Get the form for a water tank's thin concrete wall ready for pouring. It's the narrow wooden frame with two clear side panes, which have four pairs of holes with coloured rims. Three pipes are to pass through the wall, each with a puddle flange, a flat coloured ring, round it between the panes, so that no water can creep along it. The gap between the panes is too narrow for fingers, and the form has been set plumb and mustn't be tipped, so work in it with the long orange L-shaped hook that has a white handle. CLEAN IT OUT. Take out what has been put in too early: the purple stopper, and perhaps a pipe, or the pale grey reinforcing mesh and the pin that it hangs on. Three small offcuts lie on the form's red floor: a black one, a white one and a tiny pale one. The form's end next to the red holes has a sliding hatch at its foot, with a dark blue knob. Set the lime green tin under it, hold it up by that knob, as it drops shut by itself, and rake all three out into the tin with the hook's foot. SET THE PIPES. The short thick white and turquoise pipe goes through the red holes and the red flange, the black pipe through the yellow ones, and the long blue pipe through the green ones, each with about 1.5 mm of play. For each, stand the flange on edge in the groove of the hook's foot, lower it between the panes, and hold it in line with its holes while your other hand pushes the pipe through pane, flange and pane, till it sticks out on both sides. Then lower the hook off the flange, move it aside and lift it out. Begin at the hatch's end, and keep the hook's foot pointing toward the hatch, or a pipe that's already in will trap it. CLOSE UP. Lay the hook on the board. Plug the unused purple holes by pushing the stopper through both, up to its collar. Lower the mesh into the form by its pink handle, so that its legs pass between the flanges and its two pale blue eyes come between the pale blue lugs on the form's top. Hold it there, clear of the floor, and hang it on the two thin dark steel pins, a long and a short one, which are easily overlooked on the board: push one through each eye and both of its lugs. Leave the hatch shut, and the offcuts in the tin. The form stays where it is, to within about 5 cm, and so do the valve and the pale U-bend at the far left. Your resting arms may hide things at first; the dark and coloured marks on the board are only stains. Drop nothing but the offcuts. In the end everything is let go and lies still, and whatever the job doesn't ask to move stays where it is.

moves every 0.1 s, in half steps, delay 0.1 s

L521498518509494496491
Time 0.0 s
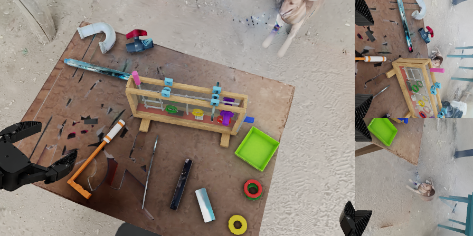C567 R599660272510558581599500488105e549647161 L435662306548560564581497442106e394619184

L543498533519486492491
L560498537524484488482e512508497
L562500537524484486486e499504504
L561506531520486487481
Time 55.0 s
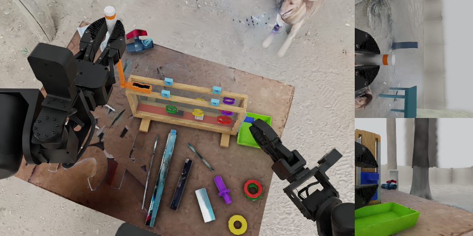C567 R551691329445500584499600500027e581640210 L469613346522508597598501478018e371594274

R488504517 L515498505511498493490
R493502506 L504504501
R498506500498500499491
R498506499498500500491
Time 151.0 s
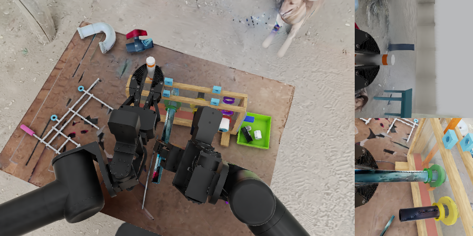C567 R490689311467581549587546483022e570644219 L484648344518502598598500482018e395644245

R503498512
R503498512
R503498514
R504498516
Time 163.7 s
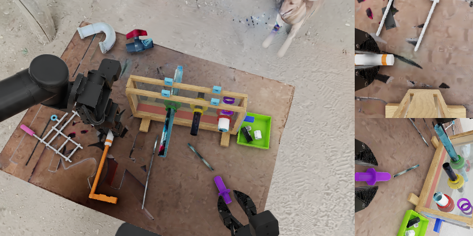C567 R532701280471559575593501535033e604617181 L449710327498600499598502480019e392618284

L498500499500500500519
L498500499500500500509
hold
hold
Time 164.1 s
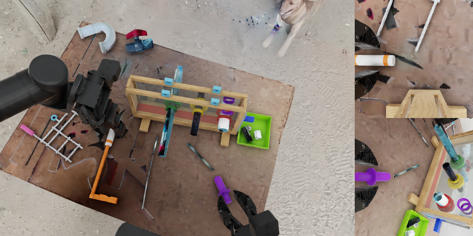C567 R532701280471559575593501535033e604617181 L449710326498600499598502480038e392618284

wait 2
R500510502
R501522504
R499528504
R499526502
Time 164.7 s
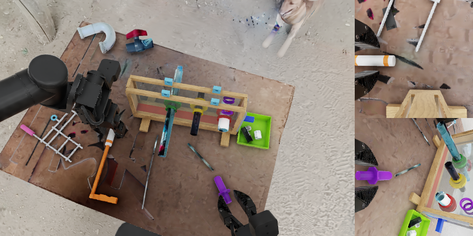C567 R532704280471559576593501535033e603619181 L449710326498600499598502480039e391618284

R498526500
R498526499
R498516499
R498506500
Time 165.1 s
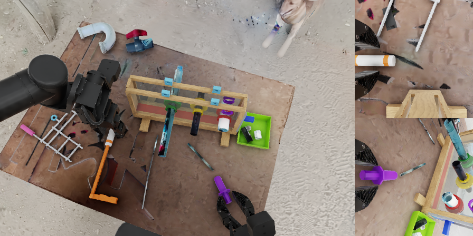C567 R532708280471559575594501535033e602621182 L449710326498600499598502480039e391618284

R499500502500500500466
R499500502500500500466
R498500500500500500475
R500500500500500500484
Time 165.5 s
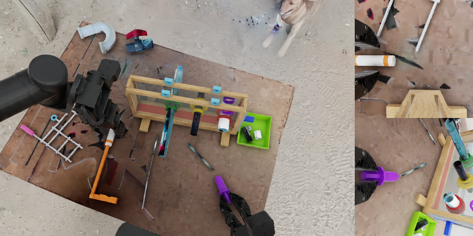C567 R532709280471559575593501535016e601621182 L449710326498600499598502480039e391618284

R500500500500500500484
R500500500500500500484
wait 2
R499466506501504504490
R497432513500508508490
R495426532504516518490
R493442543507522523490
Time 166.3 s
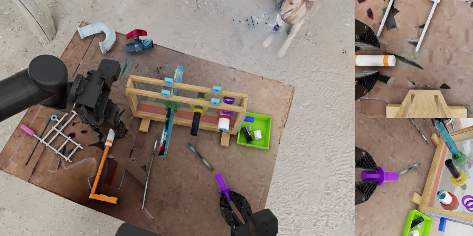C567 R531702282471558576595506531016e602620182 L449710326498600499598502480039e391618284

R492458543508526525490
R489462542506526527490
R491464541506526527490
R493464541506526527490
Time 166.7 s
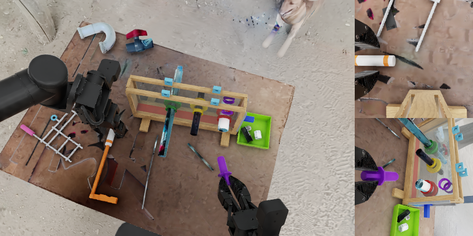C567 R530693290476549584596522515016e600623182 L449710326498600499598502480039e391618284

R491464541506526527490
R491462541506526527490
R491462541504526528490
R493464541504526528490
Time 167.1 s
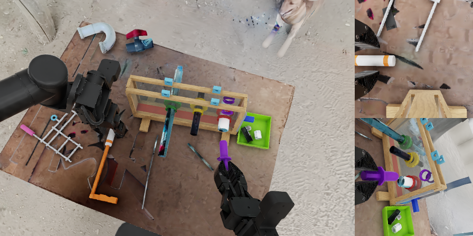C567 R528685298483542589592540498016e595629184 L449710326498600499598502480039e391618284

R494464545506524527490
R494466545506524525490
R500478537504516516490
R502490526502506508490
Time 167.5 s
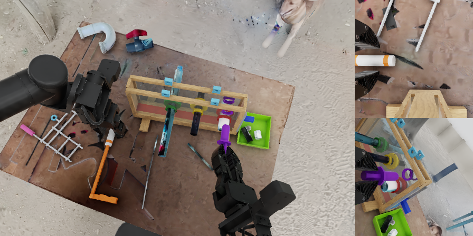C567 R527679307491537593582556486016e589636186 L449710326498600499598502480039e391618284

R507498521
R505494521
R504494518
R506494515502502501490
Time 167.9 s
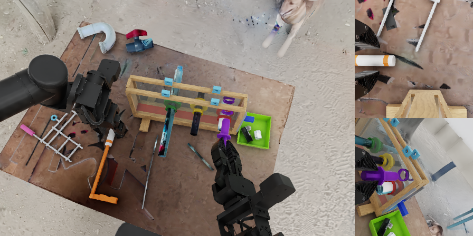C567 R527678310492537593580557484016e587638188 L449710326498600499598502480039e391618284

R504494516e490508502
R504496516
R504498509
R503500505
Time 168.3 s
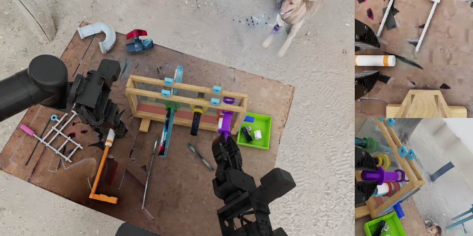C567 R528678313492536593580558484016e586639189 L449710326498600499598502480039e391618284

R501498504
R500498502
R502496501
R502496501
R502496501
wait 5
R498500500500500502490
R496500501501496506490
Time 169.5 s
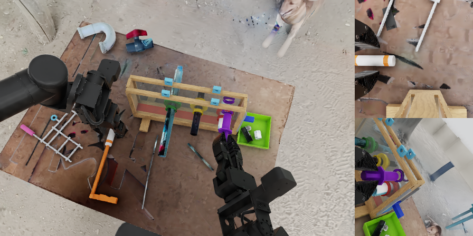C567 R528677313492535593580558484016e586639189 L449710326498600499598502480039e391618284

R499500506
R507504511
R505502513
R502502510
